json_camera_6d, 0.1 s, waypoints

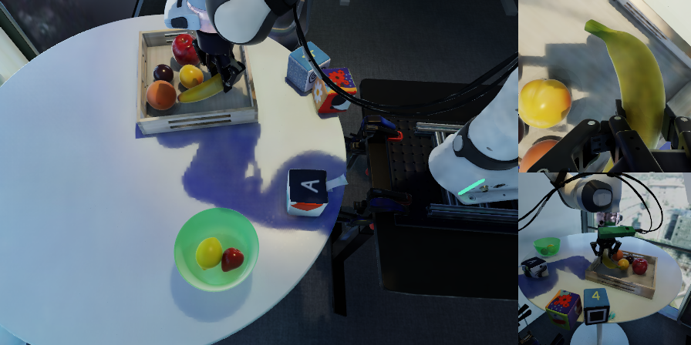R -87 -209 770, -1 46 89, 73 61 -31, 35. Camera 676, 1 -45 -89
{"arm": {"position": [-0.087, -0.209, 0.770], "rotation": [0.683, -0.643, 0.346, 0.730, 0.609, -0.310], "gripper": 0.035}}

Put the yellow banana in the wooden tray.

{"arm": {"position": [-0.090, -0.208, 0.810], "rotation": [0.632, -0.686, 0.361, 0.775, 0.567, -0.281], "gripper": 0.014}}
